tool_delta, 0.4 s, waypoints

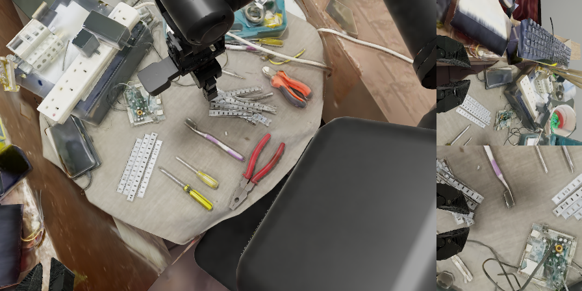R -36 719 294, 1 100 1, -54 0 84, 24. L -289 537 -99, -31 64 70, 91 0 41, 22. Camera 779, 0 98 20, 100 0 0

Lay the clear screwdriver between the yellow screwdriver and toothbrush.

R453565490501501592499 L500500500500500500499
